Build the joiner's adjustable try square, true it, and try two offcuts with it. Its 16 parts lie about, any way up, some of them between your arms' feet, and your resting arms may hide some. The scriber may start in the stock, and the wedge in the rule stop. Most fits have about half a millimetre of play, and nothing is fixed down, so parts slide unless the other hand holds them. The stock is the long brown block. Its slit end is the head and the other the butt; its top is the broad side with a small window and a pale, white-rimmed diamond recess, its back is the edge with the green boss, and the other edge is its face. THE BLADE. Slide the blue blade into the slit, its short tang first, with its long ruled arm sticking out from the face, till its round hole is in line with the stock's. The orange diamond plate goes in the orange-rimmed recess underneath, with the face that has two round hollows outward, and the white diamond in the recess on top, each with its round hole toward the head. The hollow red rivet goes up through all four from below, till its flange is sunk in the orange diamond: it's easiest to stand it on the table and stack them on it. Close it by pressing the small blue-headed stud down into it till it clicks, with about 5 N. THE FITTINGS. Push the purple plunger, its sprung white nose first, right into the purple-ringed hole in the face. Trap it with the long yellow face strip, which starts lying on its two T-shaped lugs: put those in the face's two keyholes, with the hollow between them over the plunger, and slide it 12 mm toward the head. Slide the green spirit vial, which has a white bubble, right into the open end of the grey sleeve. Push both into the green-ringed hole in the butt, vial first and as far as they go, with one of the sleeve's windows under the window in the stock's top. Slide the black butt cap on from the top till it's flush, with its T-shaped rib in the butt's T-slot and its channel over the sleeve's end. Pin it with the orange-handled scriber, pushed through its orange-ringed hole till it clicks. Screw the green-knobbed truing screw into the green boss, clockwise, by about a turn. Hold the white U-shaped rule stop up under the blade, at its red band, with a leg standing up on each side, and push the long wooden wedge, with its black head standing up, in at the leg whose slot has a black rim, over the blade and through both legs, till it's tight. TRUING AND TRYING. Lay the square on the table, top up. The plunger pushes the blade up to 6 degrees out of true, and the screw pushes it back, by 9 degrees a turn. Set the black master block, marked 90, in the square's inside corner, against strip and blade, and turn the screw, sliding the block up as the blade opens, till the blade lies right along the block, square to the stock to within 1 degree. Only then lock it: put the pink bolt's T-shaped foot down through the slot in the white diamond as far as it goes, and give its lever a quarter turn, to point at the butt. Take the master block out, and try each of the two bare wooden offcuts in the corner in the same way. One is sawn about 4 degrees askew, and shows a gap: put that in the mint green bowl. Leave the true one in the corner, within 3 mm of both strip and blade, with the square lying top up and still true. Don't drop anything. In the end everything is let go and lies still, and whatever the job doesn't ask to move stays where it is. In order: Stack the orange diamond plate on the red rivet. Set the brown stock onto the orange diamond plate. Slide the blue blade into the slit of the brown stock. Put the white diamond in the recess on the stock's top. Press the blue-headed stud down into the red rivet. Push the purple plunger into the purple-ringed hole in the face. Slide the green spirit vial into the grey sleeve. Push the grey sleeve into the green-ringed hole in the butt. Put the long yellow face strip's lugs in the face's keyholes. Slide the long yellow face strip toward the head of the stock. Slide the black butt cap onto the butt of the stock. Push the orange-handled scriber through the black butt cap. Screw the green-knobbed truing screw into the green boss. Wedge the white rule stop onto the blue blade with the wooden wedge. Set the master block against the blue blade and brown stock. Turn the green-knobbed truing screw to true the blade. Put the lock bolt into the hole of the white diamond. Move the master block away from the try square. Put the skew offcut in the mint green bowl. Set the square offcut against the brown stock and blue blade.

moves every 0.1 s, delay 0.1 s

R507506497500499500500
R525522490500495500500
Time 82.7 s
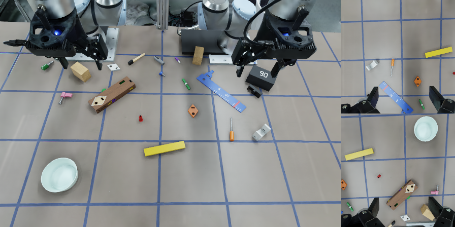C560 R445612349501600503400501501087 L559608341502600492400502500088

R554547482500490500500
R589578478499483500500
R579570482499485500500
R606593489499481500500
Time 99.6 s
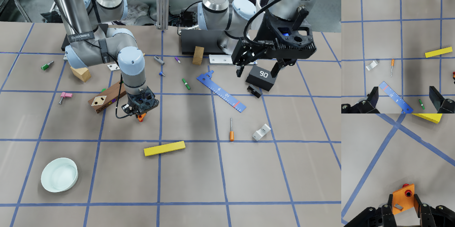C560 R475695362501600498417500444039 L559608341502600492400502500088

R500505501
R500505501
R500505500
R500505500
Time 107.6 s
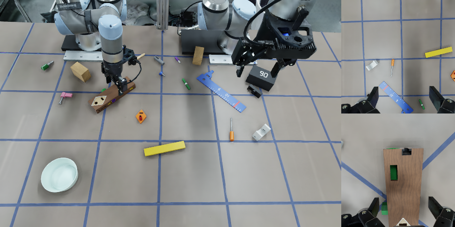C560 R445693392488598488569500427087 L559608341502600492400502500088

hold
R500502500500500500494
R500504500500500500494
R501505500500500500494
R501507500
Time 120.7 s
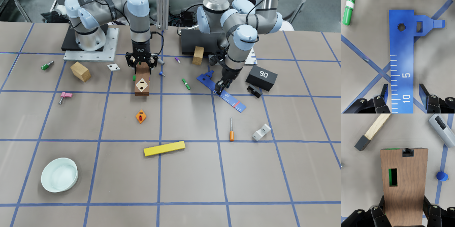C560 R475691415500598482600500501063 L568698397500600500572500570057

L499505499
L499504500
L499504500
L499504500
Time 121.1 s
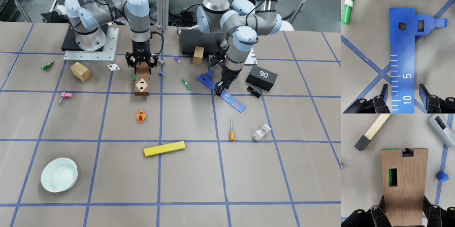C560 R475691415500598482600500501063 L568699397500600500572500570058

L500505500
L500505500
L500504500
L500503500
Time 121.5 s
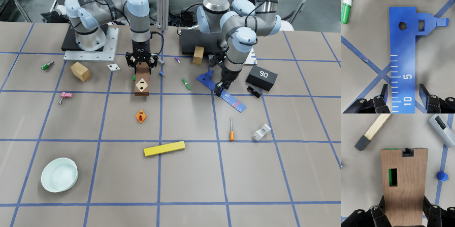C560 R475691415500598482600500501063 L568700397500600500572500570058

L500503500
L500502500
L500502500
L500502500
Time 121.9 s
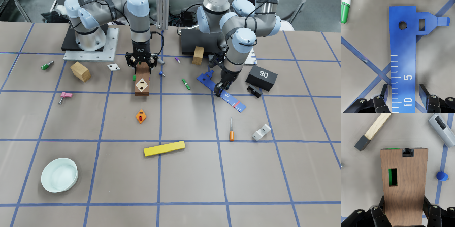C560 R475691415500598482600500501063 L568700397500600500572500570058

hold
L500502500
hold
hold
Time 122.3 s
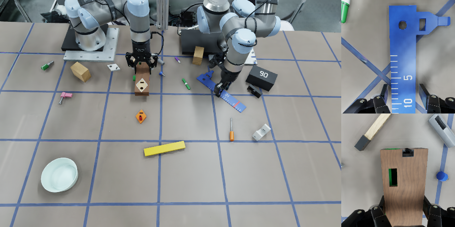C560 R475691415500598482600500501063 L568701397500600500572500570058

L499501500
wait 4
L500500500
L500501500
hold
L500502500
hold
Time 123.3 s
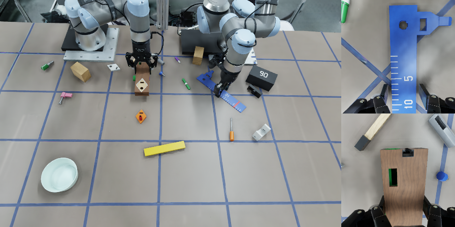C560 R475691415500598482600500501063 L568701397500600500572500570058

L500502500
hold
L501502500
hold
